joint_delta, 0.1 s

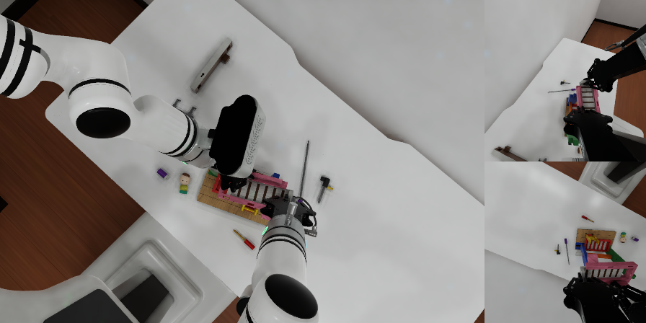R joints 113 71 -17 103 81 -27 -280, 380 -75 254, 37 9 -92, -46 88 -10, 8. L joints -103 -68 17 -95 25 -9 35, 368 13 252, 21 -43 -88, -88 -47 2, 7. Camera 319 -14 843, 9 9 -99, 68 -73 0

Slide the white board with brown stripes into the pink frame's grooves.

R507510505500498493514492 L500500500500500500500493
